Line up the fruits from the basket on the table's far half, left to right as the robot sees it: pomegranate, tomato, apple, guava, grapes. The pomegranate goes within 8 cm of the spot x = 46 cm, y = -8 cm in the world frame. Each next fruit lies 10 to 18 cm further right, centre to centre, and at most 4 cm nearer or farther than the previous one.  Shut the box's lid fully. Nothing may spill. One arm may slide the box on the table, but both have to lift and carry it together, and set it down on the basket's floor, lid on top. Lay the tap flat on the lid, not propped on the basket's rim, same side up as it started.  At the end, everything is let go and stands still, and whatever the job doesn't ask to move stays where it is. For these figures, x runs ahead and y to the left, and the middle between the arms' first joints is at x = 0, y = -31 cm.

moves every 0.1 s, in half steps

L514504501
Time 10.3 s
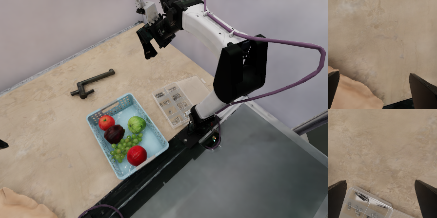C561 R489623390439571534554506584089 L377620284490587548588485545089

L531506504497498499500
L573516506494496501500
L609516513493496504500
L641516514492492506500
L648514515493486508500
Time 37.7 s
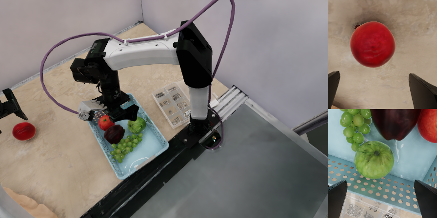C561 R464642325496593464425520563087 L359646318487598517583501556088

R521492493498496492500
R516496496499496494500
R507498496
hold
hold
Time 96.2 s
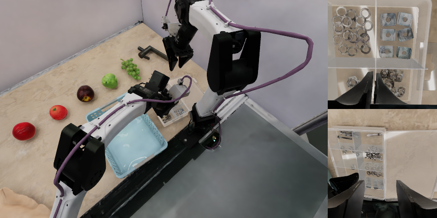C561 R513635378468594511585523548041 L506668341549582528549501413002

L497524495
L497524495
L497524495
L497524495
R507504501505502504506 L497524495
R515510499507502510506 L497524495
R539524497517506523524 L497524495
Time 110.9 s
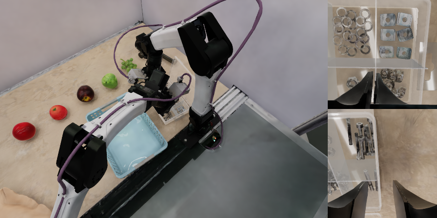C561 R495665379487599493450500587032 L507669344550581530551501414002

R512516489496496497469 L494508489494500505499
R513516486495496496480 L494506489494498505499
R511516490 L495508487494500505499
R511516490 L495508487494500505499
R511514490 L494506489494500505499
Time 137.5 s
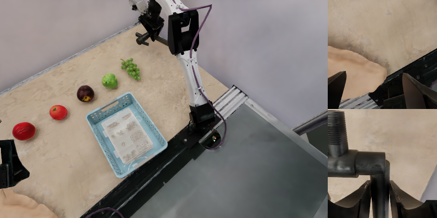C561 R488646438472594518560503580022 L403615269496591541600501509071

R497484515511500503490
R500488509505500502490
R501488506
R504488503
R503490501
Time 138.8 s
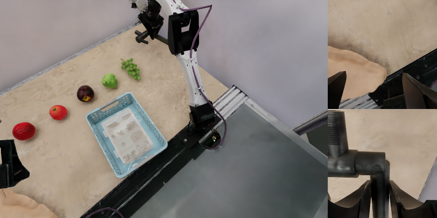C561 R487645439471593520560501580022 L403615269496591541600501509071

R501496497
R502496499
hold
R500496500
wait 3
R499492494
R497490486
R495482464502504499490
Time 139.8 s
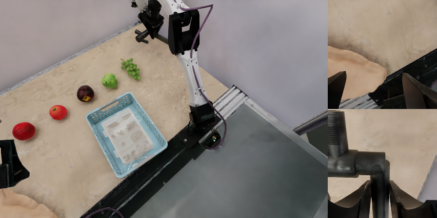C561 R488643438471593521560501580022 L403615269496591541600501509071

R492480446
R480484420500508500490
R468488404501510502490
R460502385501514502490
R460512377501518502490
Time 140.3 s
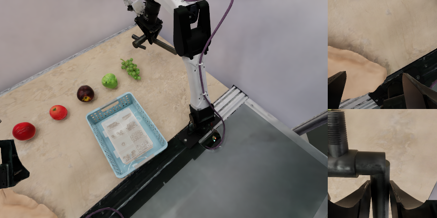C561 R486636418472594521561500580022 L403615269496591541600501509071

R460520372501520502490
R461524374501522502490
R461528374501524502490
R462530373501526502490
R463532370501528502490
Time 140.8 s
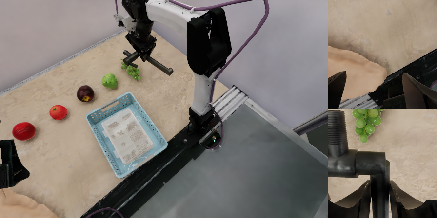C561 R480635392473593524564499577022 L403615269496591541600501509071

R465532369498528501490
R465532369497530499490
R466532371497530499490
R467536368498532496490
R470538366497532495490
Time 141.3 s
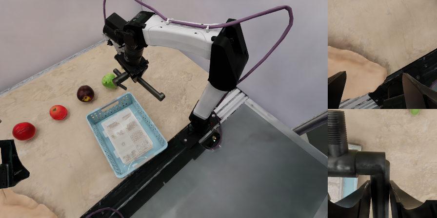C561 R472634359471592527569501572022 L403615269496591541600501509071

R474538365496534493490
R481538365498536492490
R485540372499536489490
R488538382501536488490
R492538416501534488490
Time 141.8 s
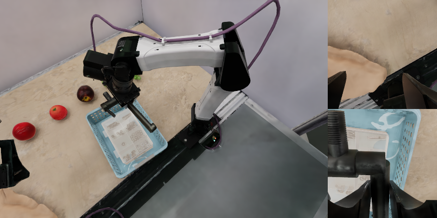C561 R467634330472593526574503567022 L403615269496591541600501509071

R491536448503530489490
R489534483506526490490
R488530504509520491490
R488530511509516491490
R488530511508510489490
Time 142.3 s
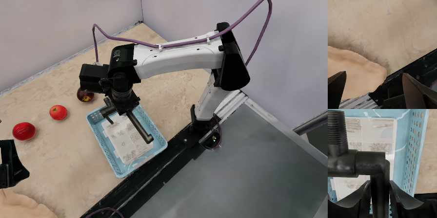C561 R468635325475593528580504560022 L403615269496591541600501509071

R489530508508508489490
R489530508508506489490
R490530507506506490490
R493522504505504493490
R495510503
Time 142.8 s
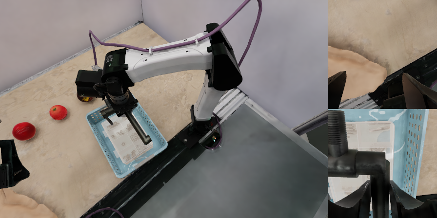C561 R467639326481593531582498557022 L403615269496591541600501509071

R496502502
R496498502
hold
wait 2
R499508498
R499516498
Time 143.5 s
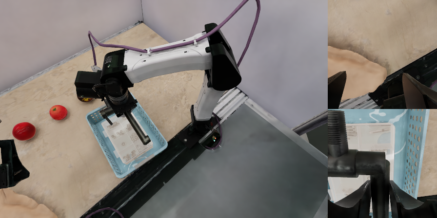C561 R466639326480593532582498557022 L403615269496591541600501509071

R496540497
R498564496
R504586495
R507596496499498494490
R506586495
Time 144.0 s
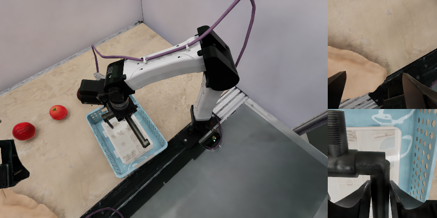C561 R465648326480593532582498557022 L403615269496591541600501509071

R503574496
R503556496
R505544497
R510534497
R512528498
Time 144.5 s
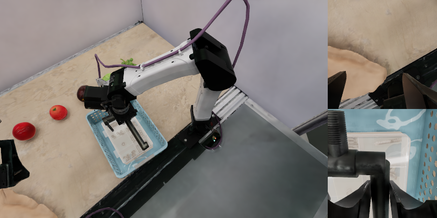C561 R463654326478592532582500557022 L403615269496591541600501509071

R516524496499500494490
R519524497500500491490
R521524498500498491523
R521522498500500491523
R520518499501500493522
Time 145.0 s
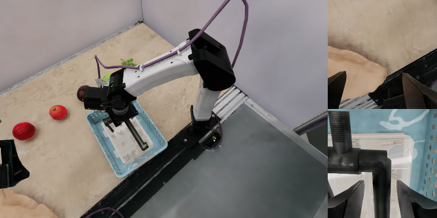C561 R462655326477592532582501557042 L403615269496591541600501509071

R522518500500500491500
R521492500500500491500
R513462500
R512426501500500496509
R506394499499500498509
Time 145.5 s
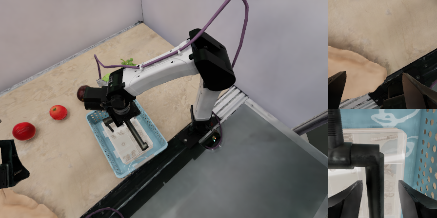C561 R464653326481593532582498557049 L403615269496591541600501509071

R502374499500500500520
R511368499499500498515
R519394501500500496515
R526422502501500493506
R530456500500500491500
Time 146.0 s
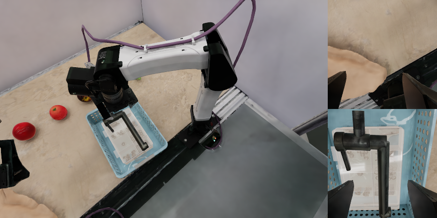C561 R462634325478592532582500557070 L403615269496591541600501509071

R525472500501500493500
R516478501
R509480500
R505478502
R503478501
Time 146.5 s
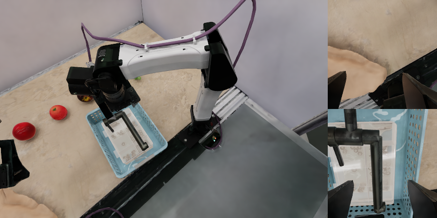C561 R465633325482593532582497557070 L403615269496591541600501509071

R501480502
R503486501
R503492501
R503496501
hold
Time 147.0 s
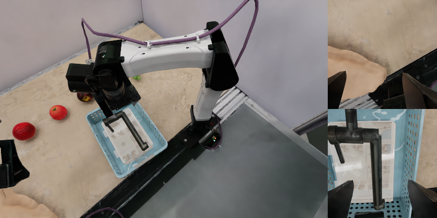C561 R465631325481593532582497557070 L403615269496591541600501509071

hold
hold
hold
hold
hold
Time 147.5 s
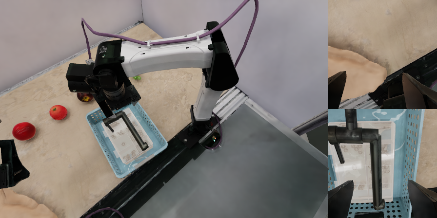C561 R465631326481593532582497557070 L403615269496591541600501509071

hold
hold
hold
hold
hold
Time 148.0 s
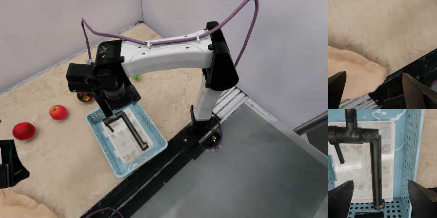C561 R465631326481593532582497557070 L403615269496591541600501509071

hold
hold
hold
hold
hold
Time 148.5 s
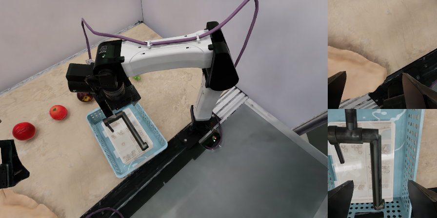C561 R465631326481593532582497557070 L403615269496591541600501509071

done
